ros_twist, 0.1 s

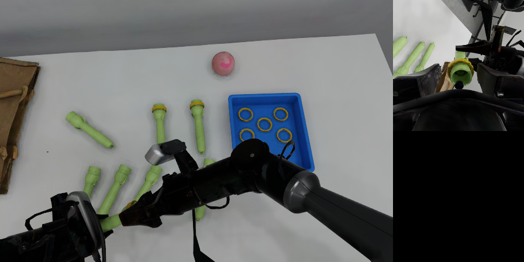R 246 111 214, -16 87 -46, -40 36 84, 59. L 228 182 180, 28 -46 -84, 94 30 15, 22. Camera 166 18 747, 38 -4 -92, -8 -100 0

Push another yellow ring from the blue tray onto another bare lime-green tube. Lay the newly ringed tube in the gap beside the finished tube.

right_twist: {linear: {x: 0.057, y: -0.082, z: -0.020}, angular: {x: -0.27, y: -0.07, z: 0.07}}
right_gripper: {position: 0.052}
left_twist: {linear: {x: 0.145, y: -0.056, z: 0.016}, angular: {x: -0.01, y: 0.39, z: 0.48}}
left_gripper: {position: 0.000}
